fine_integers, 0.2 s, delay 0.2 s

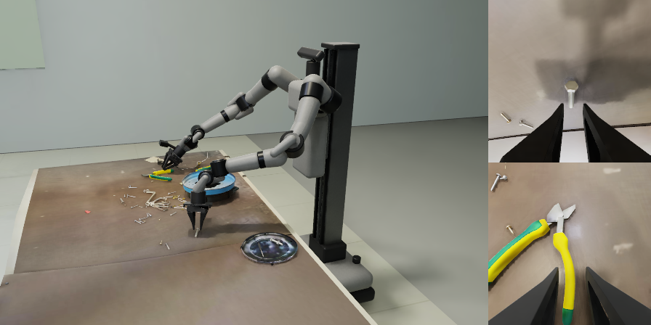R 568 -427 28, 72 -2 -69, -3 -100 0, 30. L 569 230 21, 13 26 -96, -91 41 -1, 22. Camera 923 1697 825, -33 -88 -34, -94 35 0
56830,-42666,2793,28787,-406,12240,2976,56873,22996,2056,-15699,24083,2194,2238

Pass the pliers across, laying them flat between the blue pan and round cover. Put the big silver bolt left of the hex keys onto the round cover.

56836,-42462,1126,28807,-425,12296,2993,56903,22815,841,-15564,24150,2160,2269
